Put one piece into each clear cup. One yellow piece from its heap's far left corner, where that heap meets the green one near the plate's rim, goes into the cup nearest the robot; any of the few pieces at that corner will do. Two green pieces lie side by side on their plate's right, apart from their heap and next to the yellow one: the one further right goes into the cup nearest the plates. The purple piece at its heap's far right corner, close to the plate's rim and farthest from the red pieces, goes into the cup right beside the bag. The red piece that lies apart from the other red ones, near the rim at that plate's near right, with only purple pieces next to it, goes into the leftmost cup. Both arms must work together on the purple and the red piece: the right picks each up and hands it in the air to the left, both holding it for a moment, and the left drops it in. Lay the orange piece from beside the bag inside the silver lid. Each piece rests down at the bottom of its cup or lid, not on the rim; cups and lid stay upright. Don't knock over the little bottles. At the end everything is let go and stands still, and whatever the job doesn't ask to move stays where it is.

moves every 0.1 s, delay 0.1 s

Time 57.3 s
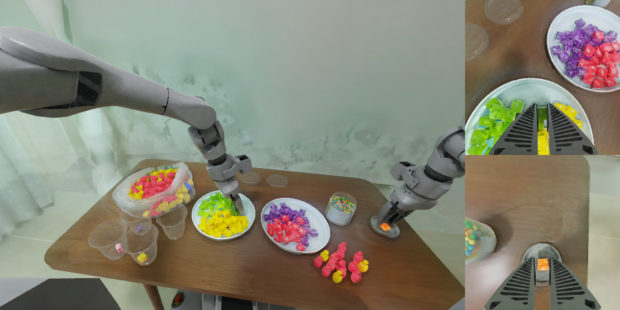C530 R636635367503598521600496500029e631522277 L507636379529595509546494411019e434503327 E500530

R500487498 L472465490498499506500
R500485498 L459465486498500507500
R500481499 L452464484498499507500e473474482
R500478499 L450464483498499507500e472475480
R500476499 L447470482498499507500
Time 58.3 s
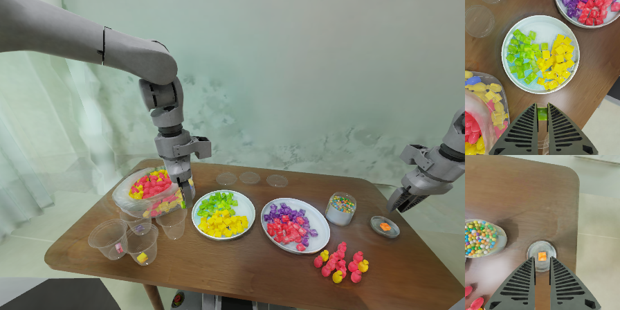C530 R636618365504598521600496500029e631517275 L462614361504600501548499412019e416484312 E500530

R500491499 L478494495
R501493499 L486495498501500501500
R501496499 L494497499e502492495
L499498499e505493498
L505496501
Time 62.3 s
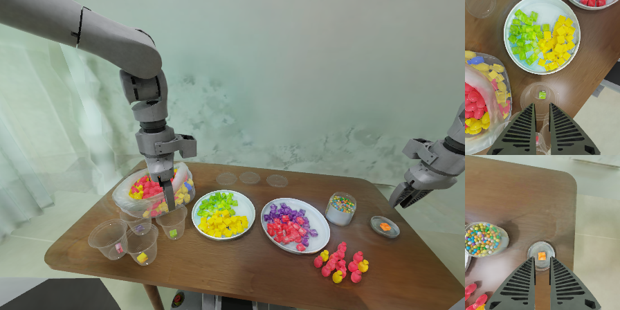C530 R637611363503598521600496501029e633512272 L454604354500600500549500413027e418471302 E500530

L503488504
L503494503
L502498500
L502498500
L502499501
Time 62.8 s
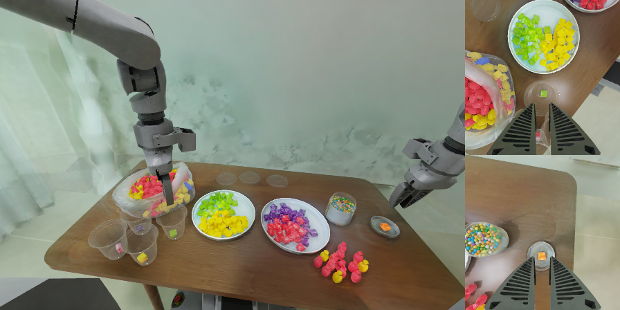C530 R637611363503598521600496501029e633512272 L454601354499600501549501413027e421467300 E500530

L502499500
L502499500
hold
hold
hold
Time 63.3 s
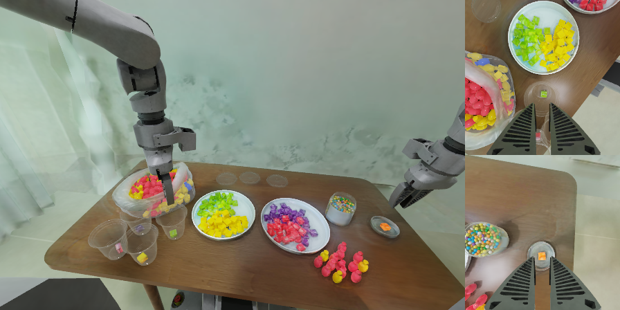C530 R637611363503598521600496501029e633512272 L454600355500600501549501413027e421466300 E500530

hold
hold
hold
hold
hold
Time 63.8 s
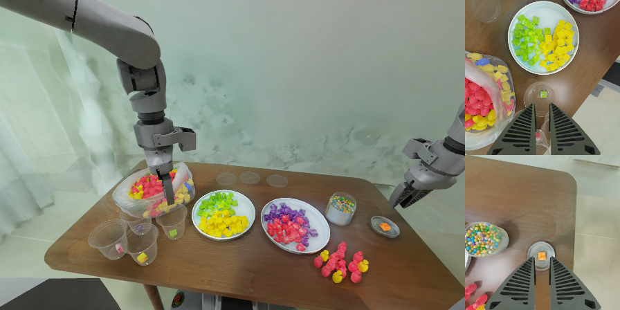C530 R637611363503598521600496501029e633512272 L454600355500600501549501413027e421466300 E500530

done
